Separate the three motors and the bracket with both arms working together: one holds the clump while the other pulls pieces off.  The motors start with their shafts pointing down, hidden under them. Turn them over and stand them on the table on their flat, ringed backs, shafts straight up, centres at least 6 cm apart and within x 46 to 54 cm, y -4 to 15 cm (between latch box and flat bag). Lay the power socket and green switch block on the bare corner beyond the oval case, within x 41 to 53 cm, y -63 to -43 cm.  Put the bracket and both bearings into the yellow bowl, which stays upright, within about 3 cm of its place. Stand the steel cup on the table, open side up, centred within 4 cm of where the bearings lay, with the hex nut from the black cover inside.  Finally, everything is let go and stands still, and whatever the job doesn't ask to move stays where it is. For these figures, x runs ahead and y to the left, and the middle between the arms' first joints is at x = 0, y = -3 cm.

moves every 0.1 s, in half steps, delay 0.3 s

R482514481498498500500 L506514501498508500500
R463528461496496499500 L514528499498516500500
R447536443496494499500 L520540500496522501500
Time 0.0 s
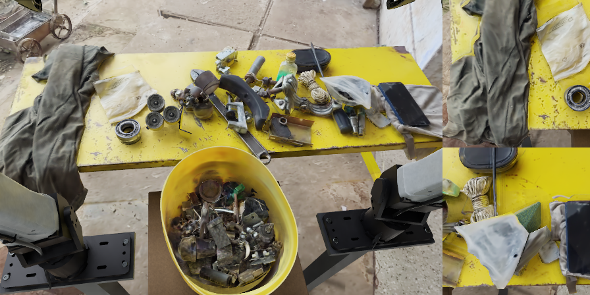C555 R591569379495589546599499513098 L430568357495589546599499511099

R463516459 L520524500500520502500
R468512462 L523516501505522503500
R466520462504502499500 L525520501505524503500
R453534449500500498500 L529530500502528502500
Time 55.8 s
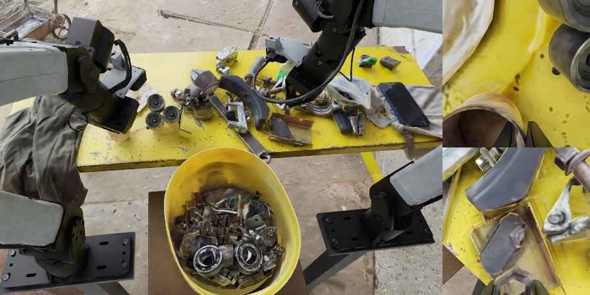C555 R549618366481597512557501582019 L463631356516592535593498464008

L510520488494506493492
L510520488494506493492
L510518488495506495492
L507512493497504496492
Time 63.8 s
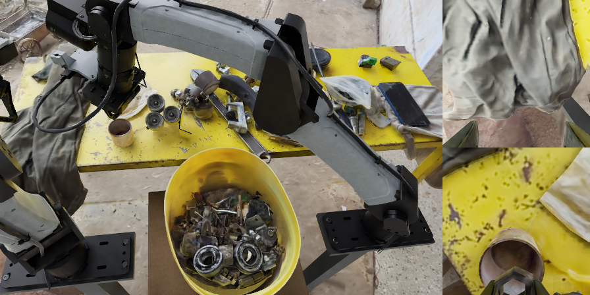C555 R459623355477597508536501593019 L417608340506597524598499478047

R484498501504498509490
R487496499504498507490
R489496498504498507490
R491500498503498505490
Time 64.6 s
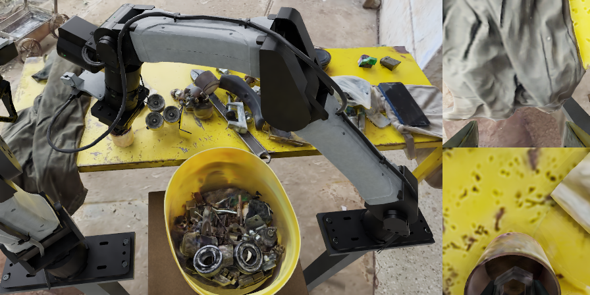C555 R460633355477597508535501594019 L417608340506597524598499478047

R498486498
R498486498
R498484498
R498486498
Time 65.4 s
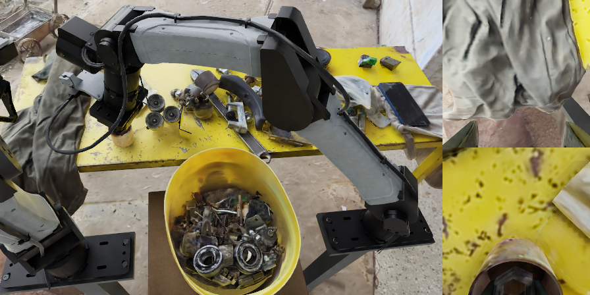C555 R459632355476597509535501594018 L417608340506597524598499478047

hold
R502508500
R502512500
R502512500
R500506500
R498500500500500502514
R498500500500500502505
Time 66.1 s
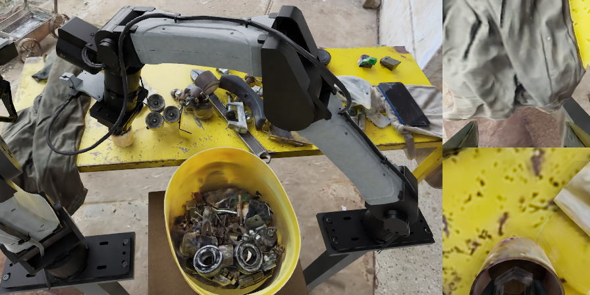C555 R459633354476597509535500594018 L417608340506597524598499478047

hold
R502504498
R502506500
hold
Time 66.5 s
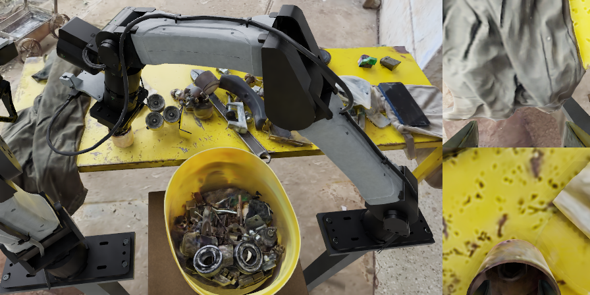C555 R459632355475596509535500594024 L417608340506597524598499478047

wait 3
R507472496
R517444494
R525418491
R542406485506496511500
R555408480513492522500
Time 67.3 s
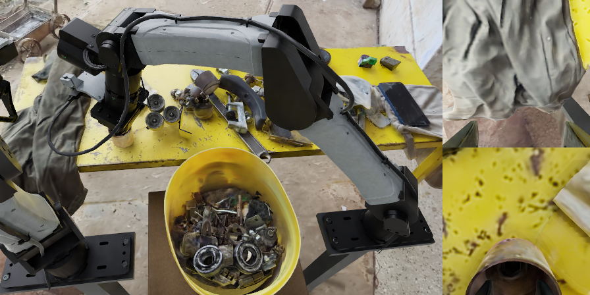C555 R459633355475596509535500594023 L417608340506597524598499478047

R559430480515488523500
R544440485519486533500
R532452489522484538500
R534466489521486534500
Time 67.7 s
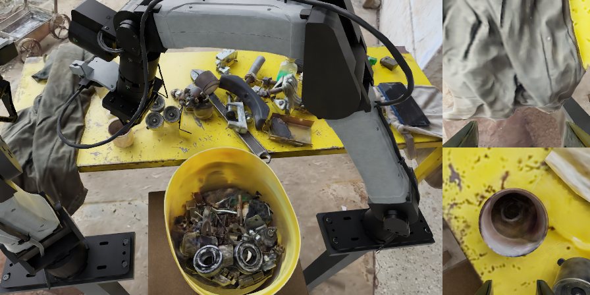C555 R469621351473596510534500594023 L417608340506597524598499478047

R534456489522486536500
R531446492523484542500
R533452491522486538500
R539452490522486538500 L518502507505510503500
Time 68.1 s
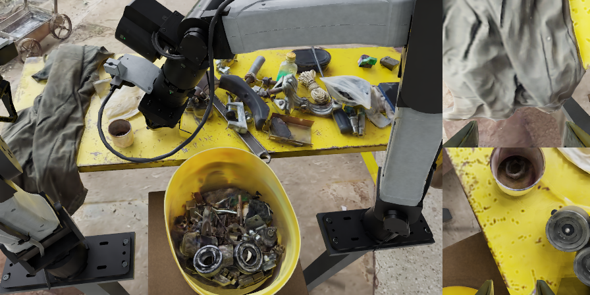C555 R481615347460590515527496596023 L417608340506597524598499478047

R540456488523484540500 L537502513507522507500
R540464488521486534500 L546504515508526509500
R542464487522484536500 L556510515508532509500
R545462489522484538500 L554514515508532509500
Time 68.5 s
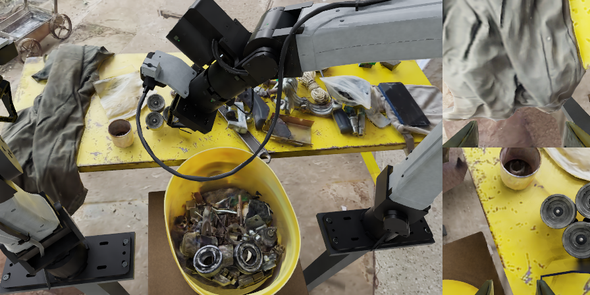C555 R489610344446582520523491597023 L417608340506597524598499478047

R547470488519486535500 L550514514508532509500
R548470484519486535500 L550512514510532508500
R549468482520484537500 L550512516510532510500
R549476482519484533500 L550512516508532509500
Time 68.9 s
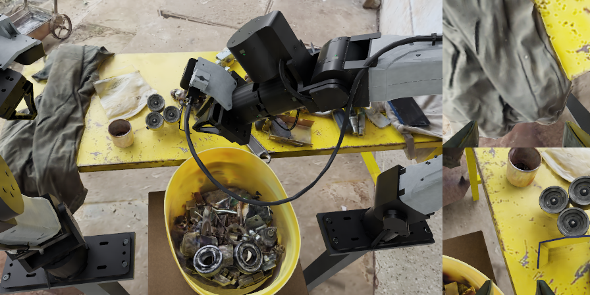C555 R501606339432570523517485597023 L425607343506596528593505464047

R553474481521484532500 L550512516508532511500
R554474476521482532500 L549512518510532510500
R554478476519484531500 L546514515510530510500
R531484483512486520500 L553512520513534512500
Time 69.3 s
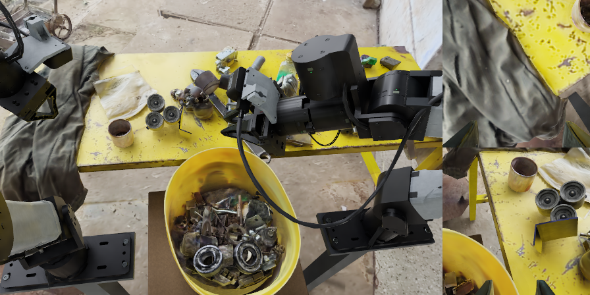C555 R514603335419554524514478596023 L434607346507594533585512448047

R506492489506488509500 L562512524513540514500
R493504493500492498500 L571512526515544513500
R493508497 L569512529515544515500
R494506499 L567512529517544515500
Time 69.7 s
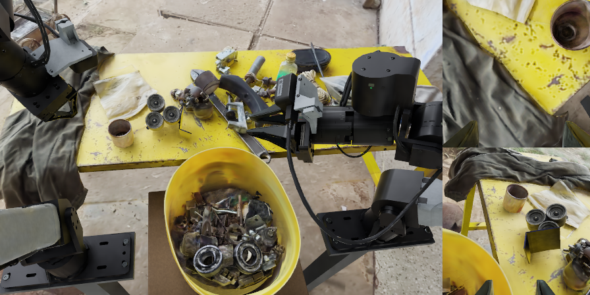C555 R522599333410536524514470595023 L443608348509593536574518435047

R494504501 L568512531517544515500
R496502501 L567514529517544515500
R496498501 L569518529517544515500
R498492500 L569526527517544515500
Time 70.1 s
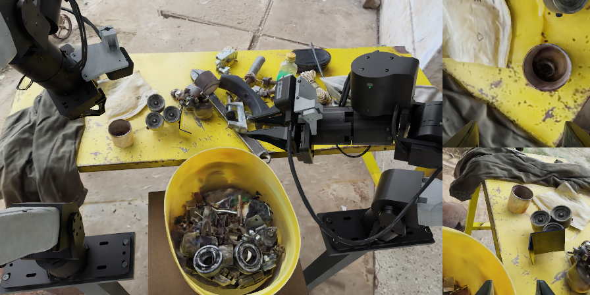C555 R522599332410537523512470595023 L453609352512591539557526422047

R498492502 L568532525518544517500
R498494502 L562536522517542515500
R498494502 L555534519517538513500
R498496502 L544530517517532511500
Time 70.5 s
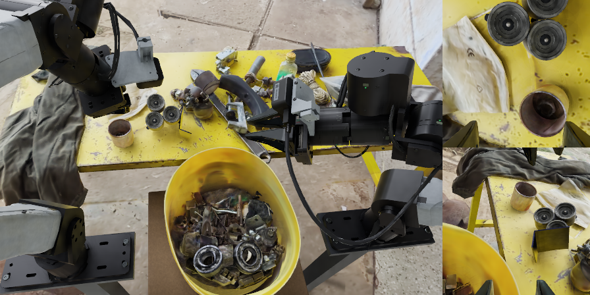C555 R522600332410539522510471595023 L465610355517589543535536413047

R500496502 L530520514512522508500
L525518513509520506500
L524520509509518506500
L526522507507518507500
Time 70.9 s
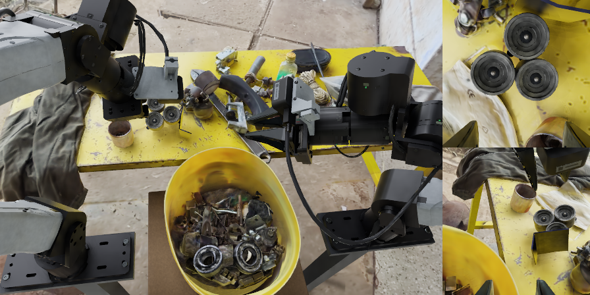C555 R522600332410538521510471595023 L474615357520587545513543411047

L525524503507516505500
L521522504505514505500
L521522502505514505500
L521522502505514505500
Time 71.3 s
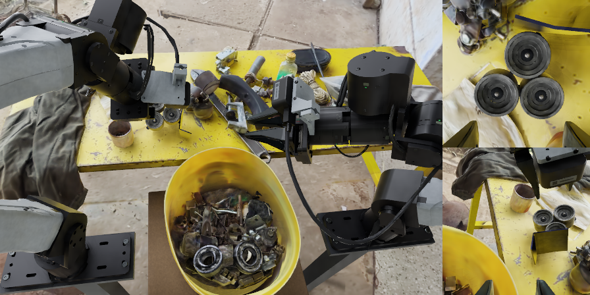C555 R522600332410538522511471595023 L478616359522586547505547412047

L516520501505512505500
L512518500503508504500
L508514500502506502500
L506514499
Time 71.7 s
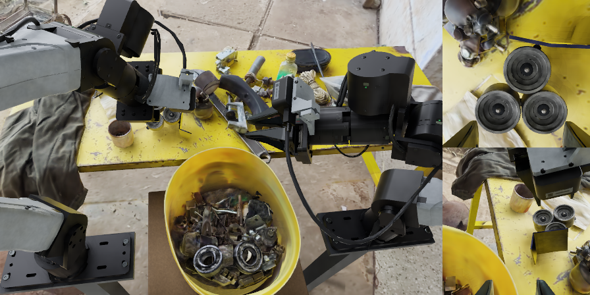C555 R522600332410538522511471595023 L480617359523585547499549413047

L505514497
L505516497
L505514497
L504508499
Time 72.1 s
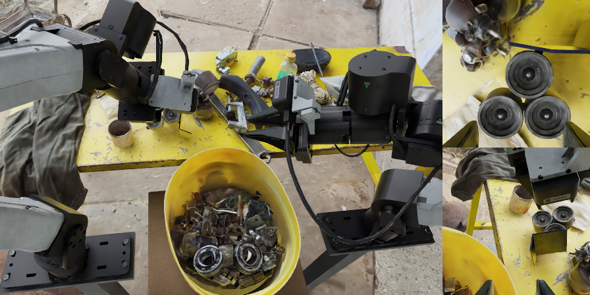C555 R522599332410537522511471595023 L481618360524584548498550413047

hold
hold
hold
hold
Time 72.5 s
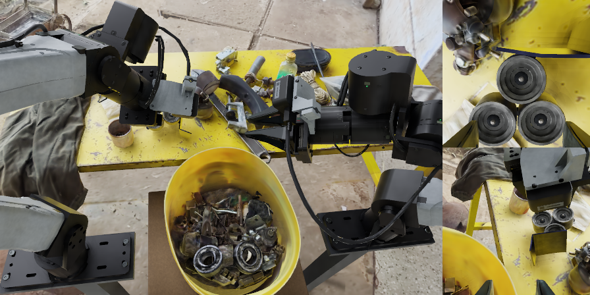C555 R522599332410537522511471595023 L481619359524585547496550413047

hold
L508522509
L514538518500502500500
L517548525
L513528522
